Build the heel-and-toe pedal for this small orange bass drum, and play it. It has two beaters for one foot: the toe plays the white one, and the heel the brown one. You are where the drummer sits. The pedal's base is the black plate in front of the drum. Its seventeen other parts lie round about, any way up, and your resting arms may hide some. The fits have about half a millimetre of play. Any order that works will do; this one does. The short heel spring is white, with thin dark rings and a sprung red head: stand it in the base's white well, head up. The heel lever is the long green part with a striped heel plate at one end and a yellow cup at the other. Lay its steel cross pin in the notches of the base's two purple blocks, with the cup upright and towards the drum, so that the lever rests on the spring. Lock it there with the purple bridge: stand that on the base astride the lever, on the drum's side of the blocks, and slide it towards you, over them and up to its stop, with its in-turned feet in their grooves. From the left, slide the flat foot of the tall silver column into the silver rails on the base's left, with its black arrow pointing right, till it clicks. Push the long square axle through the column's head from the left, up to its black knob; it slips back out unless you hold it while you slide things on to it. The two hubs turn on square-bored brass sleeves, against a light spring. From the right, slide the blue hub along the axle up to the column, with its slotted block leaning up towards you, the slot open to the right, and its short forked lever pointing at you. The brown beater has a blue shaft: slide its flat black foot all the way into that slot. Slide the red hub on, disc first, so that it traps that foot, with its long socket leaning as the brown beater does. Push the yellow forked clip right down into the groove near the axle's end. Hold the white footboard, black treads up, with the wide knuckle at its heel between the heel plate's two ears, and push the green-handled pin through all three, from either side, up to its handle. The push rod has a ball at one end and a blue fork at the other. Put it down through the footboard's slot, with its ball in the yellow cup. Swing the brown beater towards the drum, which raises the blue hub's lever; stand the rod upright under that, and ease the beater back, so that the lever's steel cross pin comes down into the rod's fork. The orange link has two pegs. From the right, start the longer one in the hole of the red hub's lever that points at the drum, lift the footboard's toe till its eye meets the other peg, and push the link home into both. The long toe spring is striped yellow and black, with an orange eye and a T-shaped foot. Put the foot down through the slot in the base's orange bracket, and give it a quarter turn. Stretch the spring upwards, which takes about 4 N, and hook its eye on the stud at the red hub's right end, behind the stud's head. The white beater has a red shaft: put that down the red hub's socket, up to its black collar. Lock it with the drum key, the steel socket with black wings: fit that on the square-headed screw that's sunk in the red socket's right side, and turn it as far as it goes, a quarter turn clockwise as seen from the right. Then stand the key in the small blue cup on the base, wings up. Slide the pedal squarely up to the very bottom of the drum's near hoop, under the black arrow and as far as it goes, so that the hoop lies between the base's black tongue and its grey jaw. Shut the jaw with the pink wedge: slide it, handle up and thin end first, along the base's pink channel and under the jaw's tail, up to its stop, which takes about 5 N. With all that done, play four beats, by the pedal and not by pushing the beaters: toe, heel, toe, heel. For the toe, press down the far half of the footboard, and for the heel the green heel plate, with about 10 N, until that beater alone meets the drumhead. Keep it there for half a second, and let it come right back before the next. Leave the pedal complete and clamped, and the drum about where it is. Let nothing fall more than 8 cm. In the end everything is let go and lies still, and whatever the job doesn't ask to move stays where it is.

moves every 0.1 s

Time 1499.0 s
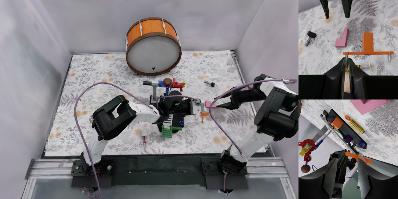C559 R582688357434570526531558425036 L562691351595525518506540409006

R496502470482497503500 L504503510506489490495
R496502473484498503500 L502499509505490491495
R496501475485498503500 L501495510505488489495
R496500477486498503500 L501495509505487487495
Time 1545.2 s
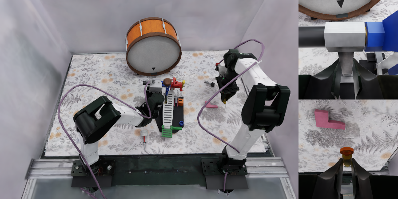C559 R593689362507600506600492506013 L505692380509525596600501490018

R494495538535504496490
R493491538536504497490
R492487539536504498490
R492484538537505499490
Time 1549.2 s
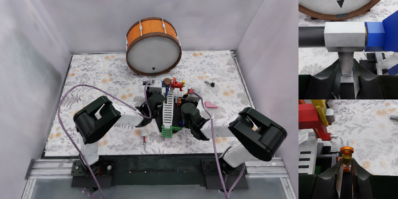C559 R544692368508522597599509490014 L505692380509525596600501490018

R491486509506501506490
R492486509506501505490
R492486509506501505490
R492486509506501505490
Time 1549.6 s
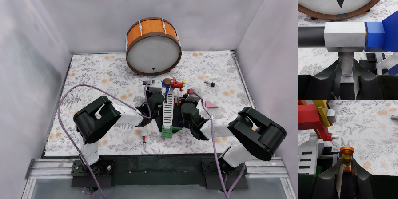C559 R543692368508521597599510490014 L505692380509525596600501490018

R493487508505501505490
R495489506504501504490
R497493503503501503490
R499497501
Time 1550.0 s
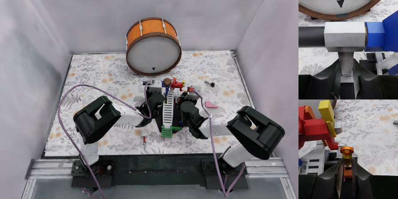C559 R542688370508517598598515490014 L505692380509525596600501490018

hold
hold
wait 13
R501503500
R501504501
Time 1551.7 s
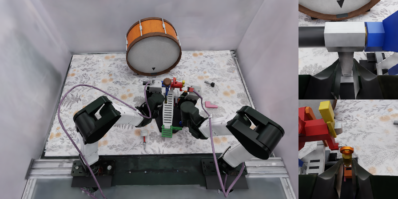C559 R542689370508517598598515489014 L505692380509525596600501490018

R501507501
R502509501
R501506501
R501503501
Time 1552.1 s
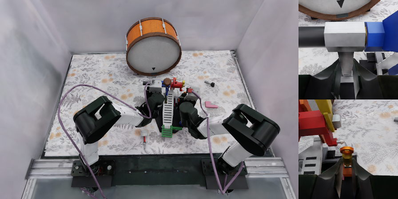C559 R542692370508519598599513489014 L505692380509525596600501490018

R501501500
hold
R502501500
R503501499
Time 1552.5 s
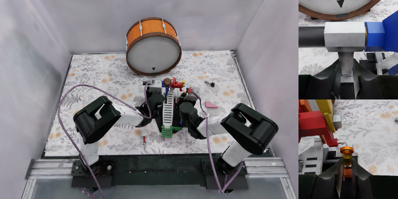C559 R541692371508518598598514489014 L505692380509525596600501490018

R503501499
R503501499
R503501499
R503502499
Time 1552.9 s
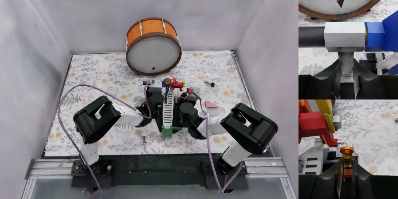C559 R542691370508517598598515489014 L505692380509525596600501490018

R502502499
hold
hold
hold
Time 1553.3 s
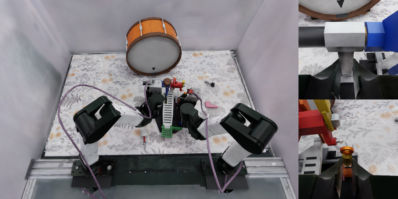C559 R542692370508517598598515490014 L505692380509525596600501490018

hold
hold
hold
R500502500
R500503500
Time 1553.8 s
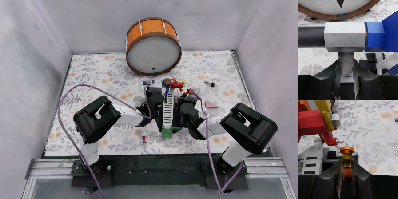C559 R542692370507517598598515490014 L505692380509525596600501490018

R500503500
R500503500
hold
R500501500
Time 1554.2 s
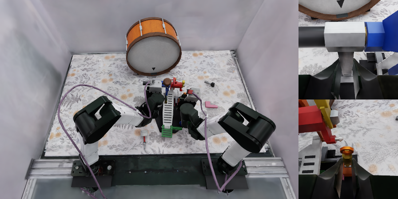C559 R542693370507518598598515490014 L505692380509525596600501490018

R500501500
R500503500
R500504500
R500504500
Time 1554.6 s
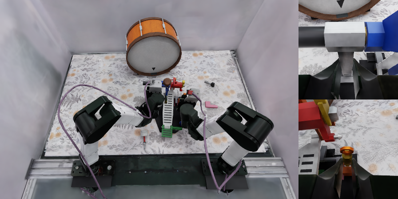C559 R542694370507518598598515490014 L505692380509525596600501490018

R500503500
hold
hold
hold
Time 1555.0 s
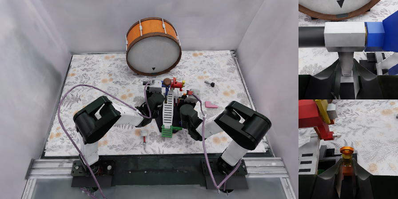C559 R542695370507518598598515490014 L505692380509525596600501490018

hold
R499500500500497500490
R499501501500495500490
R499500501501488499490
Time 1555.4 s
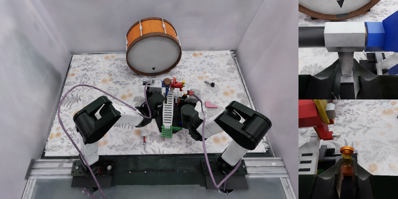C559 R542695370505518598598516492014 L505692380509525596600501490018

R498499501502482498490
R496498501503477498490
R494496501504474497490
R493495501505472497490
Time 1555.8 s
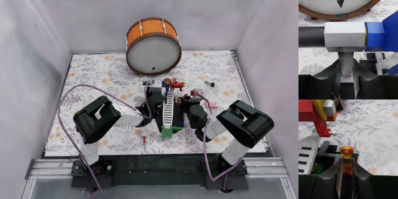C559 R543696370486517598598517511014 L505692380509525596600501490018

R493495500506471496490
R493495500506471496490
R492494499507471496490
R492494499507471495490
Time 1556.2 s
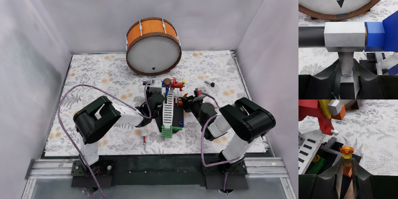C559 R543696371462514591592516536014 L505692380509525596600501490018

R492495498507470496490
R492495498507470496490
R492495499507470496490
R492496500507470496490
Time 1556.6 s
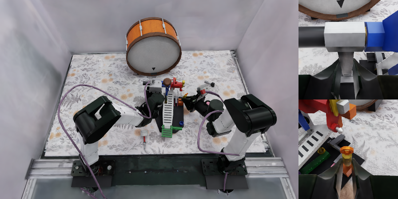C559 R543696370442512581581514556014 L505692380509525596600501490018

R492496499507470496490
R492496499506470496490
R492498498505469497490
R492498498505469497490
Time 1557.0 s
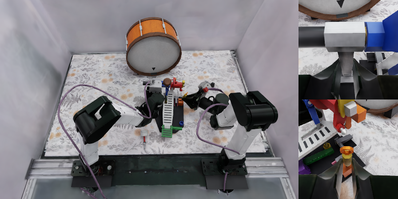C559 R543695370422510561562510578014 L505692380509525596600501490018

R493499498505469497490
R493499498505470497490
R495499498505471497490
R496499498504473498490
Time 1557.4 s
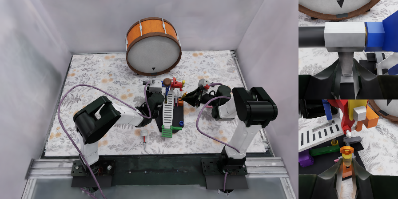C559 R542695370408509538538506592014 L505692380509525596600501490018

R498500498503476498490
R499500498502482499490
R499500499501487500490
R500500499501493500490
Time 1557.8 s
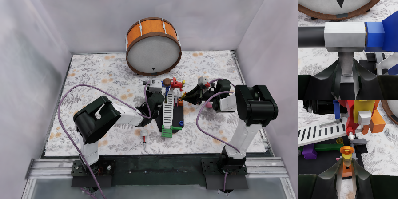C559 R541695370403509523524504597014 L505692380509525596600501490018

R500500500500495500490
R500500500500497500490
R500499500499497500490
hold
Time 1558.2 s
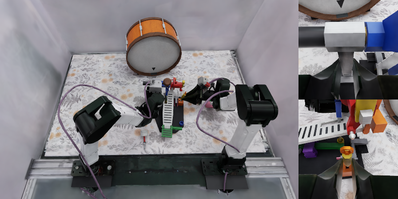C559 R541695370403510520521503598014 L505692380509525596600501490018

hold
hold
hold
R500498500
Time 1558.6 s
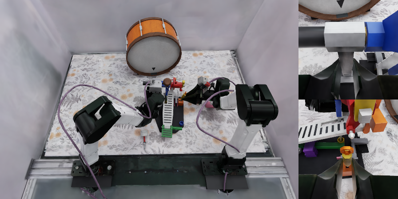C559 R542695370402510519520504598014 L505692380509525596600501490018

R499498500
R499497500
R499498500
R499498500
R499498500
R500498500
R500498500
R500498500
R500498500
R500498500
R500498500
R500498500
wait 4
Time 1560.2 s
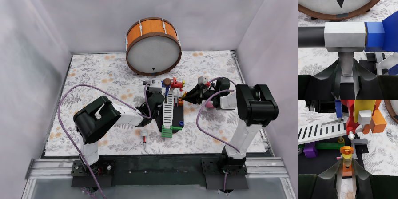C559 R542695370402510519520504598014 L505692380509525596600501490018

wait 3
R499500501498500500490
R499499501497500500490
R499497502494499499490
R499495504491499498490
R499493503492499496490
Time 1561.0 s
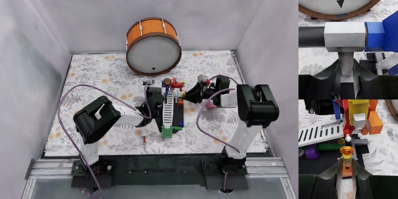C559 R542694371402511518519509598014 L505692380509525596600501490018

R499492502495499495490
R498492501498500495490
R498493500500499495490
R498496500500499496490
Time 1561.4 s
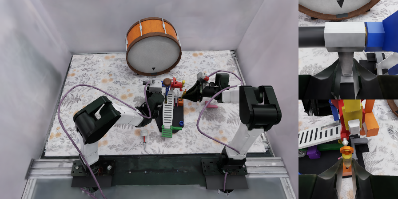C559 R542693371403516518520513597014 L505692380509525596600501490018

R498496500
R497495500
R497494500
R497492501503498500490
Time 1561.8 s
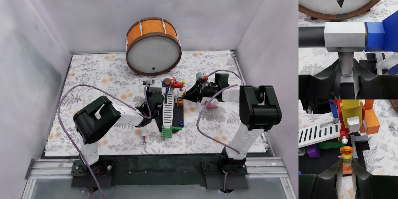C559 R542693371403518518521514597014 L505692380509525596600501490018

R497492501503498501490
R497493501503498501490
R497495501503499501490
R497495500
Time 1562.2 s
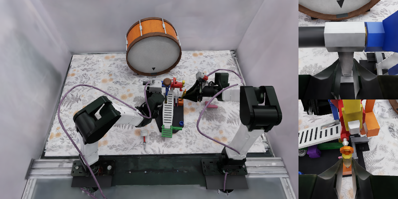C559 R542693371403518518520513597014 L505692380509525596600501490018

R498496501
R499497500
hold
hold
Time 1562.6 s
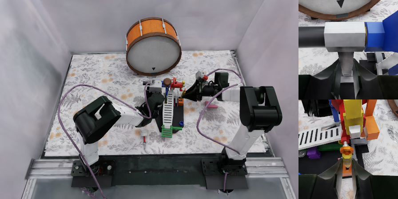C559 R541692372403518518520512597014 L505692380509525596600501490018

hold
hold
hold
hold
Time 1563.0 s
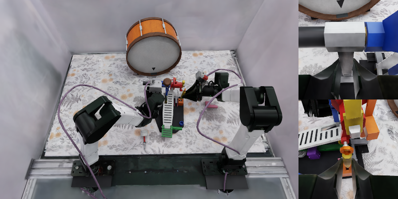C559 R541692372403518518520511597014 L505692380509525596600501490018

hold
hold
hold
R500500500499500499490
R500501500498500498490
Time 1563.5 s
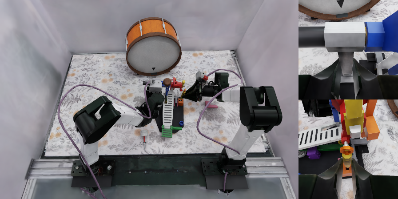C559 R541692372403518518520511597014 L505692380509525596600501490018

R499501500498500496490
R499502500498500494490
R498503500497501493490
R498504500496501492490
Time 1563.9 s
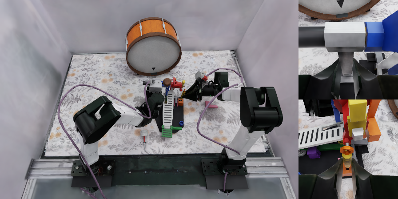C559 R541691371403520517519509598014 L505692380509525596600501490018

R497504500496501493490
R495504501496501494490
R494504501496501495490
R493504501496501495490
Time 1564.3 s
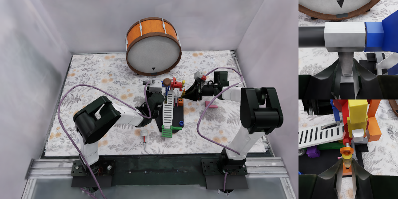C559 R541692371404523518520509598014 L505692380509525596600501490018

R492504501496500496490
R493502501496500497490
R495501501497500498490
R496500501497500498490
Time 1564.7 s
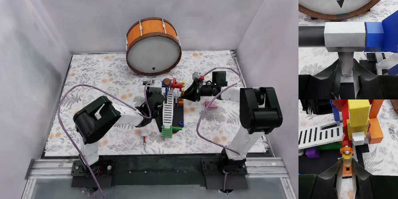C559 R540692371405524517520508598014 L505692380509525596600501490018

R497500501497501498490
R497500501497501498490
R497500501497501498490
R497500501497501499490
R499500501497501499490
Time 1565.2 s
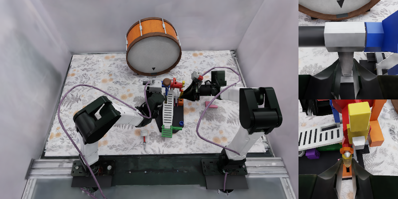C559 R539692371405525517520508598014 L505692380509525596600501490018

R501501501497501499490
hold
hold
hold
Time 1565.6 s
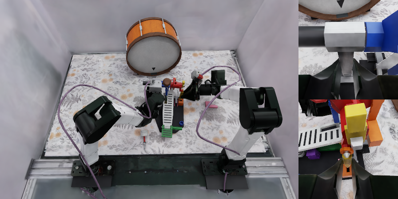C559 R539692371405526517520510597014 L505692380509525596600501490018

hold
R500503500500500501490
R499505499501500501490
R499505499
R499505499
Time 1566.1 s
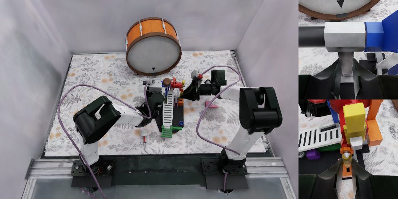C559 R539692372405526518521511597014 L505692380509525596600501490018

R499505499
R499505499
R499505499
R499504498
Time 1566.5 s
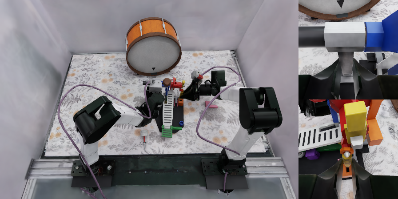C559 R539692372405526518521510597014 L505692380509525596600501490018

R499503499
R499503499
R500502499
R500502499
hold
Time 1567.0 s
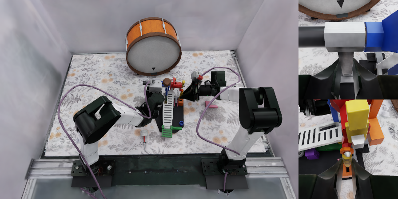C559 R539693372405526518521510597014 L505692380509525596600501490018

R500501499500499500514
R500500499500499500513
R500500499500499500511
R502504500
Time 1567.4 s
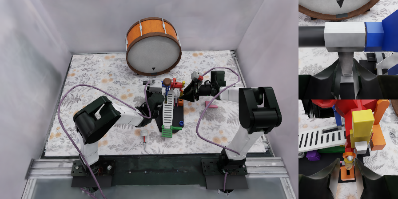C559 R538691371404523516518507598025 L505692380509525596599502490018

R504506501497503498500
R504506501497503498500
R504506501496503498500
R503506501496503498500
R503506501497503498500
R503505501497503498500
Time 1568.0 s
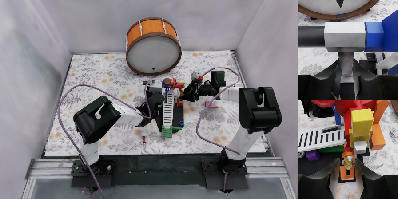C559 R538692371404523516518507598025 L505692380510525596599502490018

R503504501497502498500
R502504500497502499500
R501502500
R500501500
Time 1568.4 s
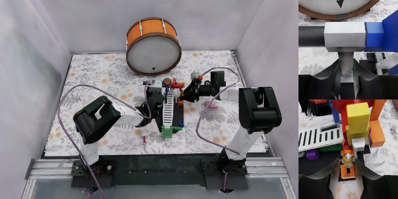C559 R538693371405525517520510597025 L505692380510525596599502490018

hold
hold
hold
L500500500500500500514
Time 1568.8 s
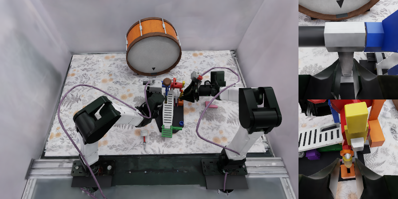C559 R538693371405525517520510597025 L505692380510525596599502490018

L500500500500500500512
L500500500500500500511
hold
hold
